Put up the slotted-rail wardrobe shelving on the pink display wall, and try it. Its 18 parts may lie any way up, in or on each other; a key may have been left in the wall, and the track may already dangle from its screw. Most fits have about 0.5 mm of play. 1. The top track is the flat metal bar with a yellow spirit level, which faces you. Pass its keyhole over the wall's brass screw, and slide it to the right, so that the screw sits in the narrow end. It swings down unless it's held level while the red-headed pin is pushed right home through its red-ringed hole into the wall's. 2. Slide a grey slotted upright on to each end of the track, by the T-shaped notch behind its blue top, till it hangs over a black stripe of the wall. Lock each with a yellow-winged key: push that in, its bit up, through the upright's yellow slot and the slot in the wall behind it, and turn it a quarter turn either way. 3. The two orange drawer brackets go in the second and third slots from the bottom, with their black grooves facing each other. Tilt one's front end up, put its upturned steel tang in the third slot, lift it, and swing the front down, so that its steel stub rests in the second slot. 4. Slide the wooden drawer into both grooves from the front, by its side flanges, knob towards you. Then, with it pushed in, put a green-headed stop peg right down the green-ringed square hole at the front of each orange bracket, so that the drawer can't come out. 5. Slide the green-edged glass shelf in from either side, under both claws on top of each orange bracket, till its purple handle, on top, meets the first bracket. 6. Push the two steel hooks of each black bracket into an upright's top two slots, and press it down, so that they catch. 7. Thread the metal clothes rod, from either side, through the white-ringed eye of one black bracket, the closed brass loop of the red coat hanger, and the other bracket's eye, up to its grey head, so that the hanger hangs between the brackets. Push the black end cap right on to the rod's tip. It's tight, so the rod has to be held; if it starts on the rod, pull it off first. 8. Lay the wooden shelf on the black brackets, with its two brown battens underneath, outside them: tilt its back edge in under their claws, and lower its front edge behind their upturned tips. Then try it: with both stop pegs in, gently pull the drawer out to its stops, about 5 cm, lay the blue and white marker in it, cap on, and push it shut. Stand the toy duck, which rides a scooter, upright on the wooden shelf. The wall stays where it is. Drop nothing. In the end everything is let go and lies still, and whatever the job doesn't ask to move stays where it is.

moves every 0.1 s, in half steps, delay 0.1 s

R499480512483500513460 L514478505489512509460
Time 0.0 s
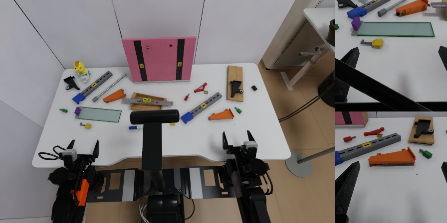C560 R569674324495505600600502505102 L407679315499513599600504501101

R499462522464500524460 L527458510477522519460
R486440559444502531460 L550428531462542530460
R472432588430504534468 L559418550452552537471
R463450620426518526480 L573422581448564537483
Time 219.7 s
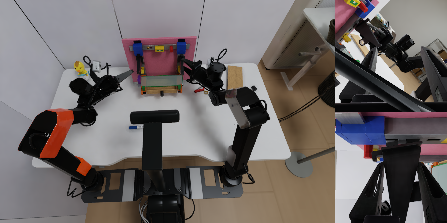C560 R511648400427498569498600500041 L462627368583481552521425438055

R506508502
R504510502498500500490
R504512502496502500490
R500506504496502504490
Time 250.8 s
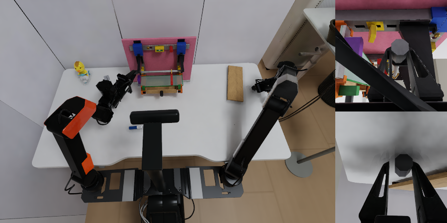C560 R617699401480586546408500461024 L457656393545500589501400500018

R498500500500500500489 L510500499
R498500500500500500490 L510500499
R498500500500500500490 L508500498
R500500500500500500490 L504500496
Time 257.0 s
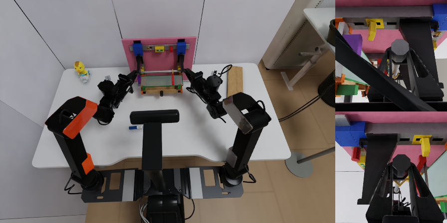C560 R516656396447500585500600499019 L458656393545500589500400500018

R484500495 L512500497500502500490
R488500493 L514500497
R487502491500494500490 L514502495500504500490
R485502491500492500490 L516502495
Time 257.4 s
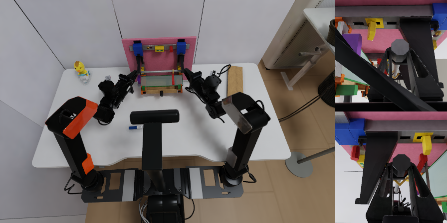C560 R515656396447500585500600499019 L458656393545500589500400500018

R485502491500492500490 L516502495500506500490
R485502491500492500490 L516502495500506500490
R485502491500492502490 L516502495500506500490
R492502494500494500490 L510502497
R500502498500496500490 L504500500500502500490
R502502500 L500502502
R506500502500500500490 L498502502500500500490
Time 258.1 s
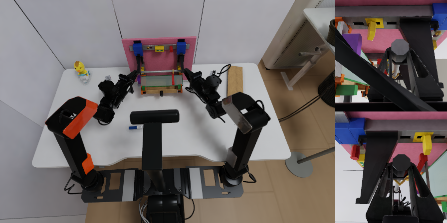C560 R515656395445500584500600500019 L458656393545500589500400500018

R504500502
R504500502
R504500500
R504500500
R504500500
R504500502
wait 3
R502500500500502500516 L498500502498498502516
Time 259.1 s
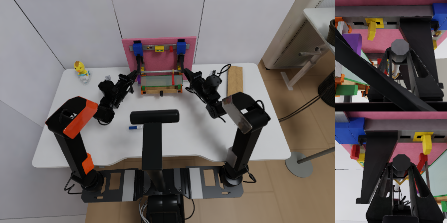C560 R515656395445500584500600500019 L458656393545500589500400500018

R502500502500502500516 L496500502498498502516
R515500477500500500512 L481502477500498502512
R529502450 L469508450
R534500440 L464508442
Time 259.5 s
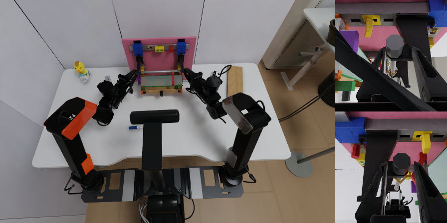C560 R516657393446500584500600500033 L458655390546500589500400500033

R533498448 L467500446
R520500469 L476498470
R511502489 L487500489
L492504502
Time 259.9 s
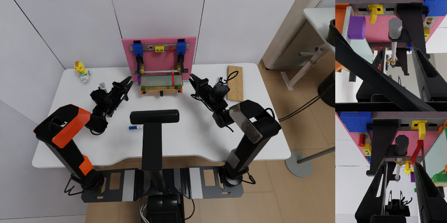C560 R521656385446500584500600500033 L454655381546499589500400499033

L492506503
L494508504
L494510504
L496508502
L496504502
L496504502
hold
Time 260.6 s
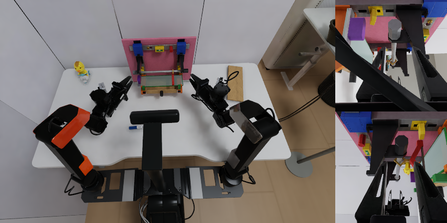C560 R522656385446500584500600500033 L453655382546500589500400500033

hold
hold
hold
R523516513503508484540 L470484502500500498495
R546532529506516466540 L439470506500500498495
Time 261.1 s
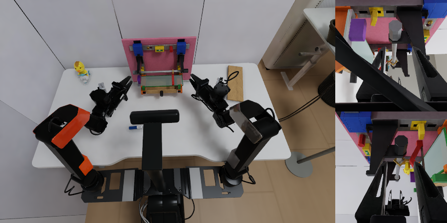C560 R522656385446500584502600501040 L452656382546501589501400500032

R581554545506524442540 L410456523497510510500
R605566553506530428536 L398450536495520520500
R623570550503530422524 L444486569492544526500
R628570542497526422510 L500526592490566529500
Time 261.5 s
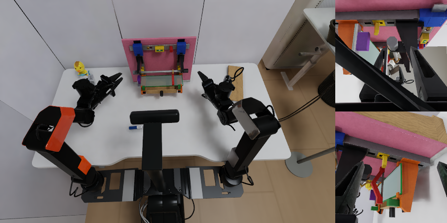C560 R538667393463515592544590503096 L441651385560510580512401503029

R633568528491522421500 L549570589485568517500
R633566520487518423500 L570590572480562505500
R634566508481514425500 L565582544484548499500
R632566500476512426500 L552566527488534497500
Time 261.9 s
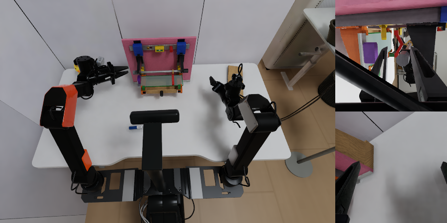C560 R563681398489534593586551492101 L449658398586520547524403499029

R617554491478510439500 L529540512492518498500
R599546486477506448500 L514516507496506498500
R573532486482504463500 L506504500
R553522491488502475500 L504498498
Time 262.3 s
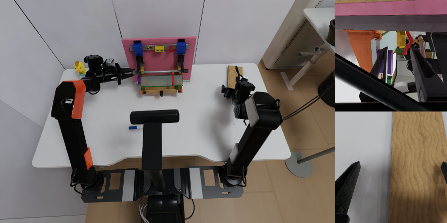C560 R585692396510548587598509483101 L454665401590522537523403501029

R526510496495500488500 L504498498
R510502499 L504498498
R502498502 L504498498
hold
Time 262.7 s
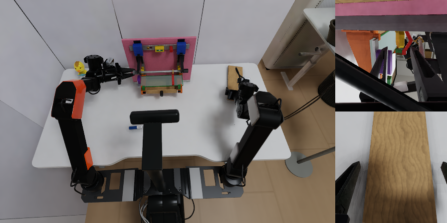C560 R590694395515550585598501482101 L454665401591521537522403501029

hold
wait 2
R501506516498502500500 L504500500500500496500
R500514530 L510502501500502492500
R502520534 L514504503501504486500
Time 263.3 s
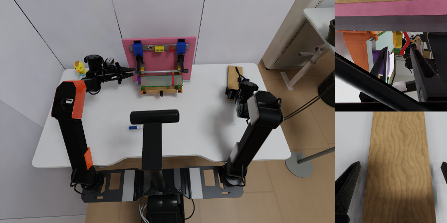C560 R590694397516550585598500482101 L455664401591519536520402500029

R502520532 L518510505499504482500
R502516528 L520514505501502480500
R502514528 L522518505499502480500
R501506518502500500496 L520518505499504480500
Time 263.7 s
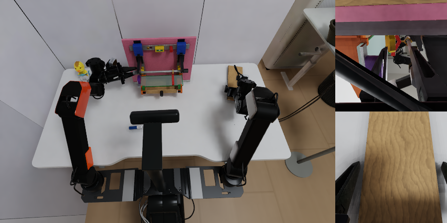C560 R591698402516551584598500482101 L458663402594506535507400499029

R500502508 L518518505501504482500
R500498502500500500492 L516520505501502486500
R500498502500500500494 L514520505499502488500
L512516505499502490500
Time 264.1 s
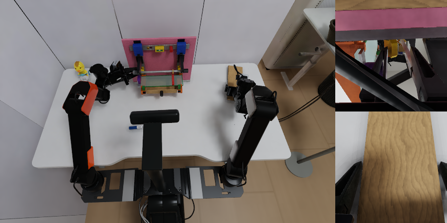C560 R591699404516551585598500482094 L461664402595494532495400498029

L508512506500500492500
L504510506500500496490
L502506504500498498490
R498500500500500500478 L500504502498498500482
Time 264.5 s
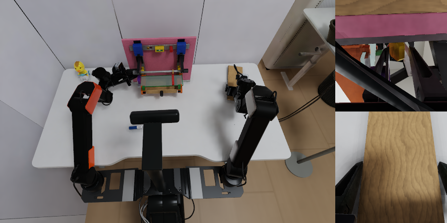C560 R591699404516551585598500482093 L463665402595490531490400499022

R498500500500500500478 L500502502500498500487
R500500500500500500487 L500500502500500500494
R500500500500500500488
R500500500500500500488
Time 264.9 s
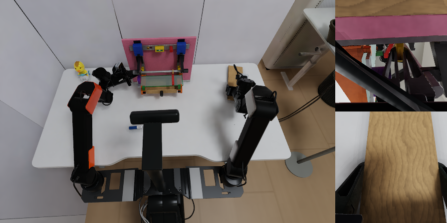C560 R591699404516551585598500482084 L463665403594490531490401499008

hold
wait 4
R500472500 L500500500500500500514
R502442500 L502498498500500500514
R481422491502488502490 L490500495500500508509
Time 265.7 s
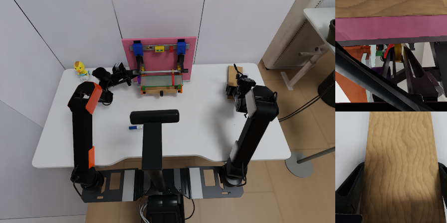C560 R591698404516553583598500482084 L463665403595490531490401499016

R463414484504478502490 L478502495499498516500
R429420456502458502490 L470494492499498522500
R402426434502444504490 L466486492499496524500
R393434413504440506490 L468480492498496526500
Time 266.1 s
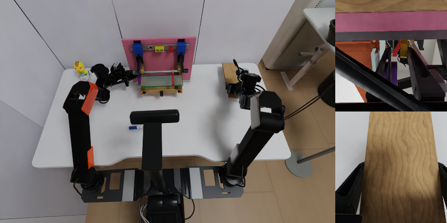C560 R581684398496554584600502503084 L460668402595502532502400500021

R398444402504442506490 L471476490500496528500
R402450392506444506490 L461470486501496524500
R407450388507444508490 L449468483499496520500
R411452382509446511490 L447476445501490518500
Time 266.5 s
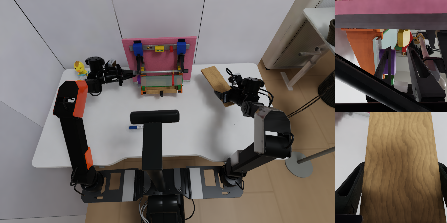C560 R560674379460551576590506543084 L454667400592519533520402501021

R417456381511448511490 L452482405505486516500
R411456388513444513490 L500502374507482522500
R402454396513442515490 L540514370510478529500
R383460455509450511490 L596512380516480527500
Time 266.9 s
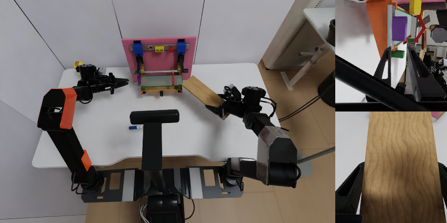C560 R542665356430542558566508574084 L448669385583533545536407503021

R369464508508458506490 L625510393518482525500
R372472526508466506490 L639490396523484517500
R385476517506472506490 L637480394524484507500
R416482505506480506490 L622460381524482493500
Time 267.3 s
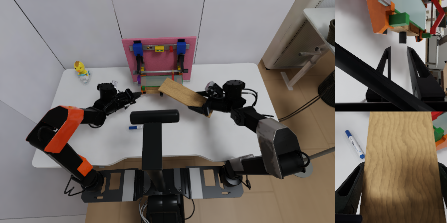C560 R519660355415537539545508589084 L466672370563539567550414503021

R438484502506486504490 L606452370523482485500
R468490500504494502490 L592442367520478475500
R486490501 L584434371518476465500
R498492502 L595448418512480467500
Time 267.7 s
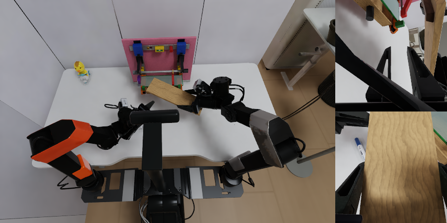C560 R509659355412535533537508592084 L482659349545517588536407500021

R500492502 L610468465506484472500
R500492502 L592490500503486482500
R500492502 L570508508501490490500
R500494502 L538516506
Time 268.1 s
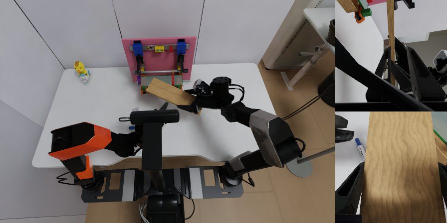C560 R509659355412534533537508592084 L496653345538507592521402499021

R500496502 L518512501
L504506498
L500502500
hold
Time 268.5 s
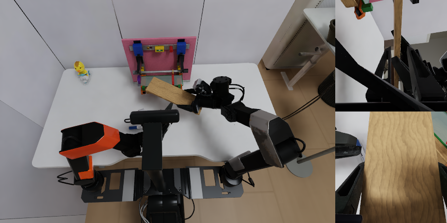C560 R509658356412534533537507593084 L500654346537508593520402500021

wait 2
L505502514504502500500
L512504529506504498500
L516510537
L514514539
L512508535
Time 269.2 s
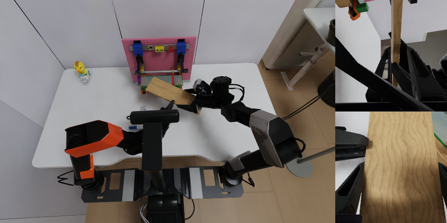C560 R509658356412534533537507593084 L502654350538505592518402497021

L510506531
L507506520
L503506510
L502504504
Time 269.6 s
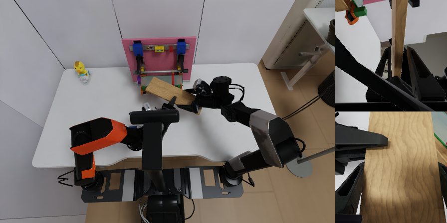C560 R509658356412534533537507593084 L504655354538505592518402497021

hold
L502502502502500500495
L500502502502500500495
L500502502500500500480
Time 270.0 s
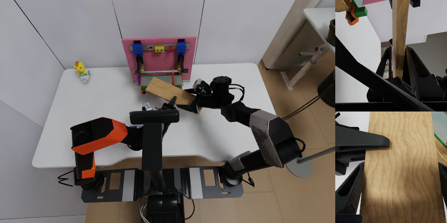C560 R509658356412534533537507593084 L504655355538504592519402497017

L500502502500500500483
L500498500500500500492
L500498500500500500492
L500498500500500498492
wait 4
R500500498500500500515
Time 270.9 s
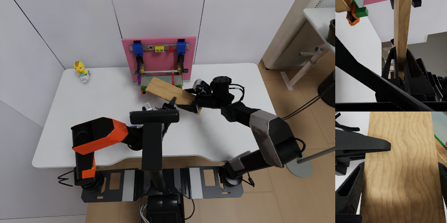C560 R509658356412534533537506593084 L504655355538505592519402497008

R500498500500500500515
R520494493504500498511
R539490486
R545488487
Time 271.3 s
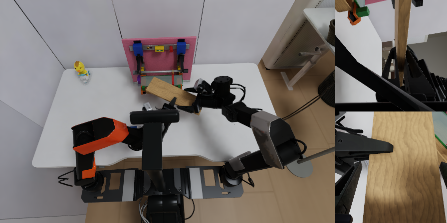C560 R510656355411533532536507593097 L504656355538505592520402497008

R539490488
R522496495
R510500501
R502504502
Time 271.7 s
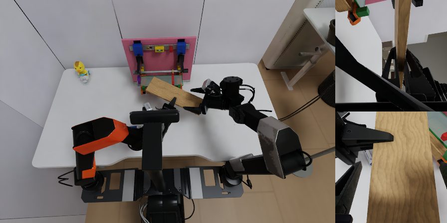C560 R516654353411532533537507593097 L504656355538505592520402497008

R502504500
R502504500
R502504500
R502504502
hold
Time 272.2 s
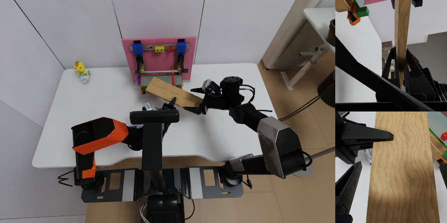C560 R516654352411533533537506593097 L504656355538505592519402497008

hold
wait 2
R519476521506516504500 L498494502502496498492
R538452540512530507500 L498488502504492496492
R565412552523548513500 L495474510509480491492
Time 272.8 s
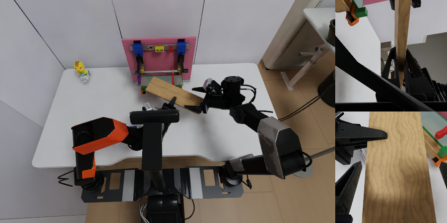C560 R519653355414532539543506590097 L504655355537503593518402497008

R581388557529558520500 L497464516513472487492
R582384541529554520500 L497450524515466483492
R574396527525544520500 L494444532515464481492
R555420513519532515500 L487448543507472486492
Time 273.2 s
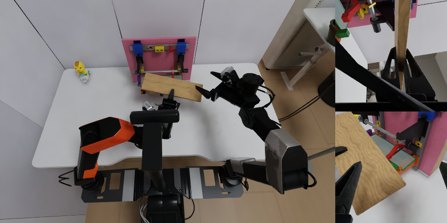C560 R533634365431514571572501570097 L501644359516491598509401490008

R542440507517522511500 L485456551500480492492
R520468501510510507500 L466468562490484497492
R508486500504504502500 L458474568482486497492
R502496500 L454482567478488501492
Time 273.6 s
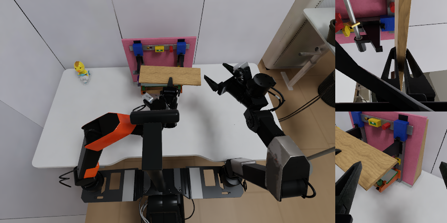C560 R540625367440504580580500560097 L498638368504494600504400493008

L456478565480490501492
L462486560482492501492
L464494556486492501492
L475508549492494503492
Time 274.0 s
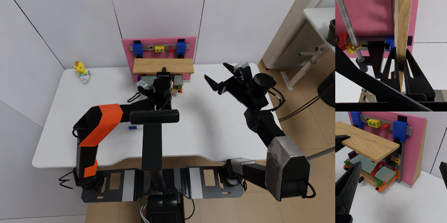C560 R540624367441503580580500559097 L491635380498507600503400507008

L485518543496496504492
L496520532
L499520522
L501514512
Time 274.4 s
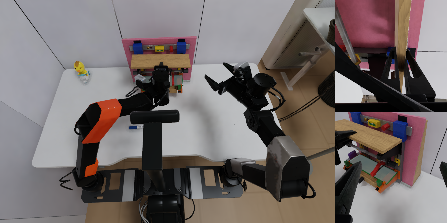C560 R540624367441503580580500559097 L489636387496509599504401510008

L500510508
L500506506
L500506504
L500504502
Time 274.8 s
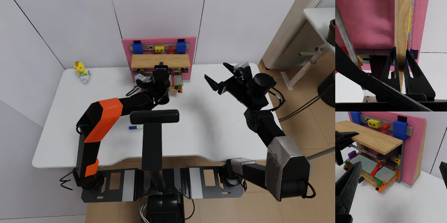C560 R540624367441503580580500559097 L489637388496510599504401510008

L502504500
L502504500
L502504500
L500504500
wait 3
L502506502
L502512502
L502516502500502498492
L502516504
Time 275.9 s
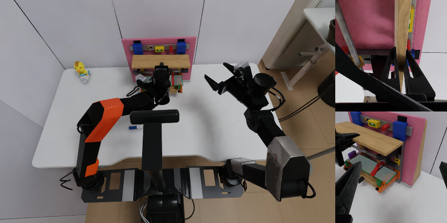C560 R540624367441503580580500559097 L489638388496510599504401510008

L496510504
L492502502
L488500501
L486498501
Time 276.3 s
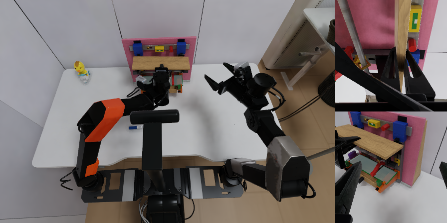C560 R540624367441503580580500559097 L489641388497510599504401510008

L490500501500500498492
L494504502500500496492
L496506502500498494492
L496506502500498494492
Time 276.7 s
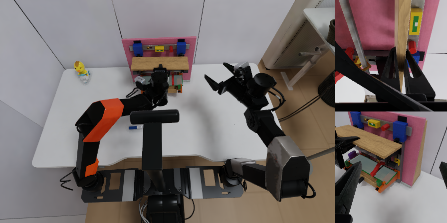C560 R540624367441503580580500559097 L488641388497510599502401510008

L500506506
L503504510
L501504514
L501504514
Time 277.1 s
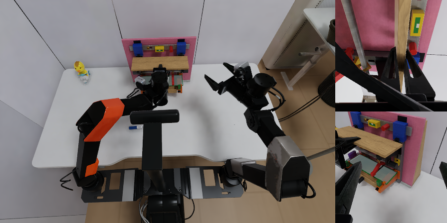C560 R540624367441503580580500559097 L488642389497510599500400510008

L501504514
L501504514
L502502508
L500502504
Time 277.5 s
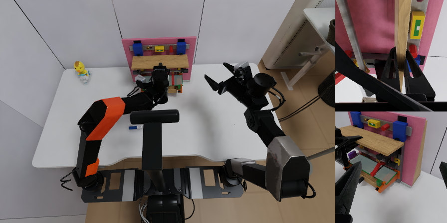C560 R540624367441503580580500559097 L488642392496510599500400510008

hold
L500504502
L502504502
L502504502
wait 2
L500504500506500500492
L502506498512500499492
L502508496516500499492
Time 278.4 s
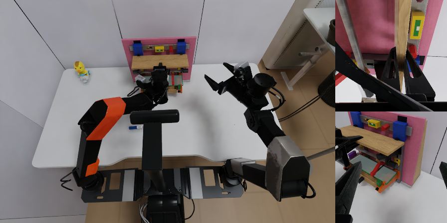C560 R540624367441503580580500559097 L488642392496507600500400507008

L500512496518500501492
L502510496512500501492
L502508498
L502504498
